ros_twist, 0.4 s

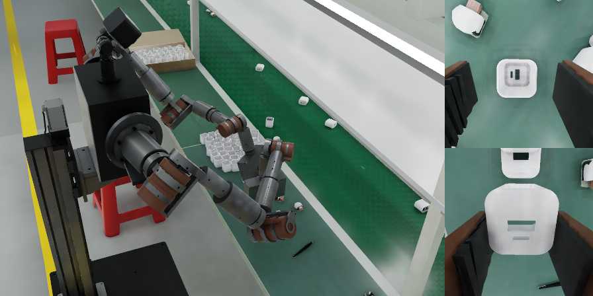R 419 -191 97, 0 2 -100, 100 1 0, 34. L 480 -40 81, 20 -28 -94, -79 -61 1, 48. Camera -241 -1458 1342, 30 77 -56, 93 -37 0

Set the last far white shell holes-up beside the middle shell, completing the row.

right_twist: {linear: {x: 0.003, y: 0.000, z: -0.007}, angular: {x: 0.00, y: 0.00, z: 0.00}}
right_gripper: {position: 0.029}
left_twist: {linear: {x: 0.001, y: -0.002, z: -0.008}, angular: {x: 0.00, y: 0.00, z: 0.00}}
left_gripper: {position: 0.048}
